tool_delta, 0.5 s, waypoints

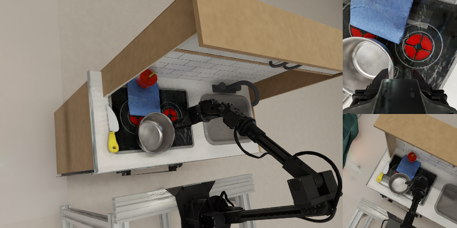R 449 626 172, -14 99 -4, 91 14 40, 33. Camera 700, 54 80 25, 83 -56 0

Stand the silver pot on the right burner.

R500492538502499501499
